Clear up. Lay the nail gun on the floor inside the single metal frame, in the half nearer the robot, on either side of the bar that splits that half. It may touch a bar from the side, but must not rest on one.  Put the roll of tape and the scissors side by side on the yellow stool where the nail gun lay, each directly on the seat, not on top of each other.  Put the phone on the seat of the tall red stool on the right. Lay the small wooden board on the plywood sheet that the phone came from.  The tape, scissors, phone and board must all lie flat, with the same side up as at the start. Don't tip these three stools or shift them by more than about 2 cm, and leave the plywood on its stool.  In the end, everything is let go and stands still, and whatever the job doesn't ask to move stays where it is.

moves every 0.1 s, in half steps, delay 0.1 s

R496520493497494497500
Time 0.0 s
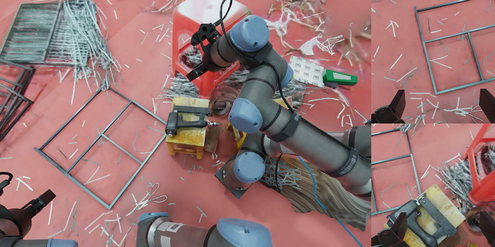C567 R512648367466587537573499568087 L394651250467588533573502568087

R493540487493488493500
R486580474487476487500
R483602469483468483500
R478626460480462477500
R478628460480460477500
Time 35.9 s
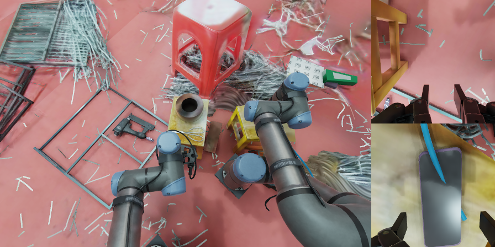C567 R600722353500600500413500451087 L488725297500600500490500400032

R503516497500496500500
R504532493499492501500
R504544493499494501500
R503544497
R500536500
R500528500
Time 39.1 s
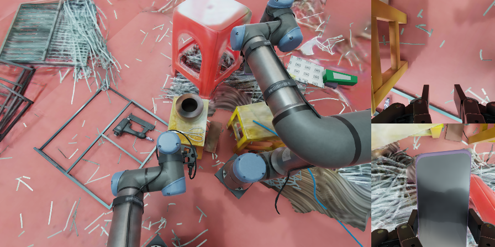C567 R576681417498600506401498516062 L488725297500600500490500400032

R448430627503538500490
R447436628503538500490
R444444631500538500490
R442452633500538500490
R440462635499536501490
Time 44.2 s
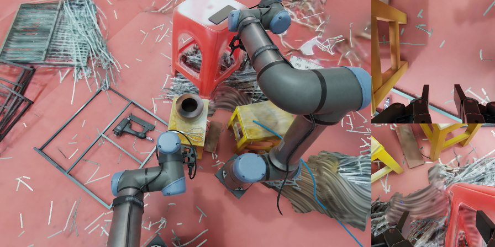C567 R567706422474593475418492557080 L488725297500600500490500400032

R485646448482488510500
R486646449482488510500
R488644450482488507500
R488646453482488507500
R488646456482488507500
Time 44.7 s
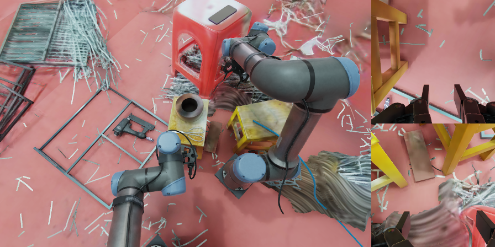C567 R564736412471588461414494551080 L488725297500600500490500400032

R488648456483488508500
R486646455482486507500
R482632450482486507500
R482618450483486506500
R482592453484488504500
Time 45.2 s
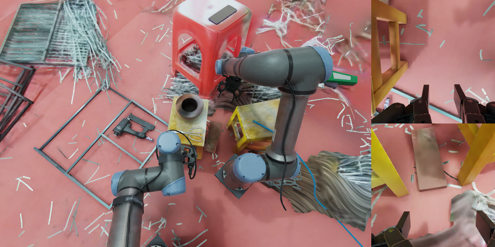C567 R561767402471580447410496542080 L488725297500600500490500400032

R482576456486488503500
R482560459487488501500
R482558456489488503500
R483558455487488501500
R482560453486490503500
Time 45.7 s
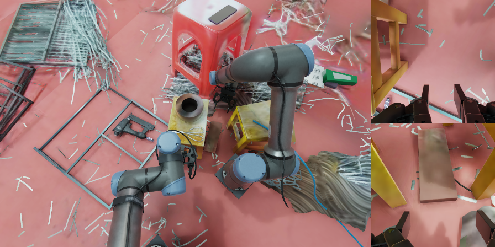C567 R557783392475573436406498534080 L488725297500600500490500400032

R483556463484492501500
R486554469483494503500
R492532486489496500500
R496514493494500500500
hold
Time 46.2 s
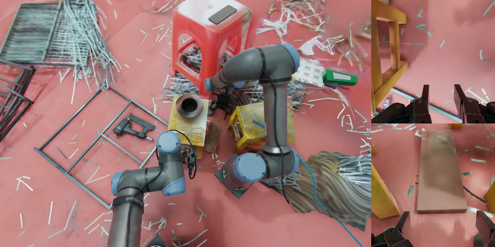C567 R555794385478566428404500529080 L488725297500600500490500400032

hold
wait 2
R499516496499500501507
R497530491499500501507
R494538480494498503507
R490530473489496503500
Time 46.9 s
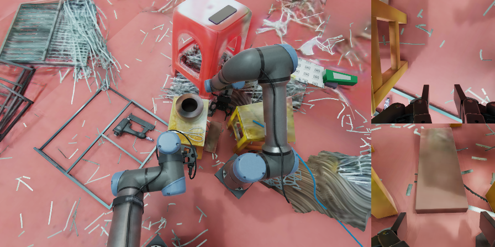C567 R554798384477565427404500529087 L488725297500600500490500400032

R489518469486494503500
R490508473487494504500
R493502476491496503500
R492502477494498503500
R490502476
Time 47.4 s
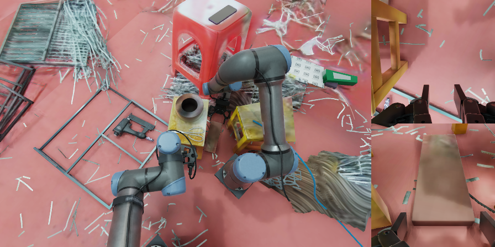C567 R552800378479558421403500526087 L488725297500600500490500400032

R492502474
R494502483
R497500494
R499500501500500500460
R499500501500500500460
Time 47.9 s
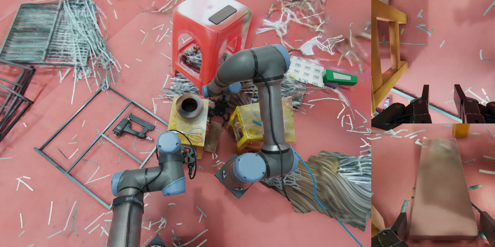C567 R551800374479557421403500526086 L488725297500600500490500400032

R499498501500500500460
R500498500500500500460
R500498500500500500460
R500500500500500500460
hold
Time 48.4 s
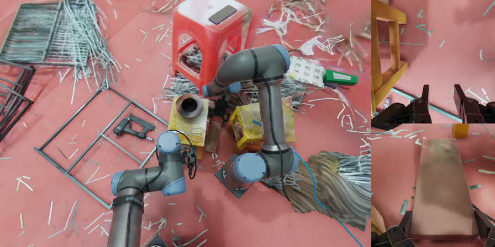C567 R551800375478557421403500526076 L488725297500600500490500400032

hold
R501490501
R500480503
R501472504
R503472506
R501482504
R503492503
hold
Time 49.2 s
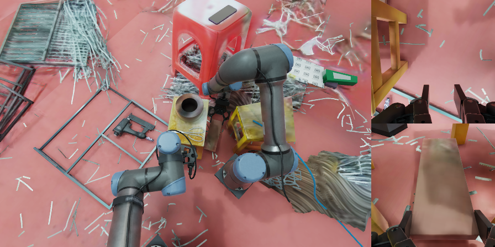C567 R551795376478557421403500526076 L488725297500600500490500400032

hold
R504486510
R508472520500496500490
R510452527
R511442528500496500490
R511420528
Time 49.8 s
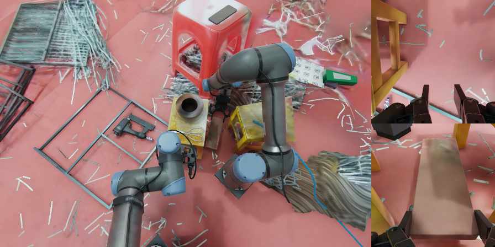C567 R552789379480557420403500524076 L488725297500600500490500400032

R511404528501498499490
R510390524
R508388520
R508386517
R508386514
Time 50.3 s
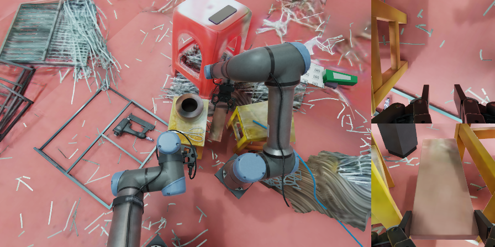C567 R555764384481557420403501523076 L488725297500600500490500400032

R507386513501502501490
R504386510
R504386510
R503384509
R507384507503498500490
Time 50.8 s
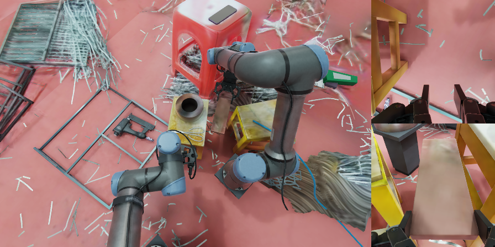C567 R556738386480557421403500524076 L488725297500600500490500400032

R510386504503496500490
R524390496500486500490
R537396486500476500490
R555424471500460500490
R565452461501448501490
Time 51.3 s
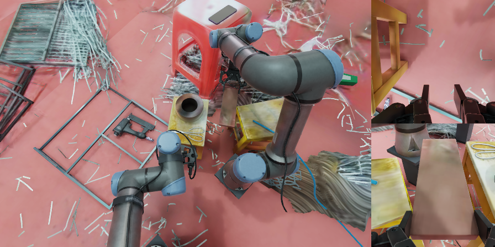C567 R561716385489558419401500514076 L488725297500600500490500400032

R570480457499440501490
R567488457499440501490
R563498461499440499490
R560500464500440500490
R557502466500440500490
